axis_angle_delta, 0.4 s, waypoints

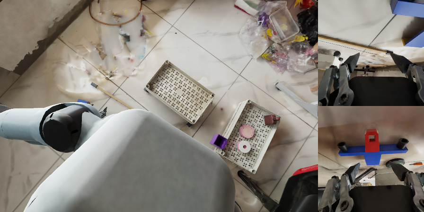R -69 -481 74, 58 -15 -80, 26 97 0, 87. L 52 423 77, 64 20 -74, -35 94 -5, 88. Camera 91 18 1181, 14 8 -99, 52 -85 0

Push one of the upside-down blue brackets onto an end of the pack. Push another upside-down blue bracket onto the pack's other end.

right position: -0.1 -0.2 0.0; rotation: 0.65 -0.76 -0.06 0.4; gripper: 8.8
left position: -5.5 4.9 -0.7; rotation: 0.64 -0.68 -0.36 5.7; gripper: 8.8
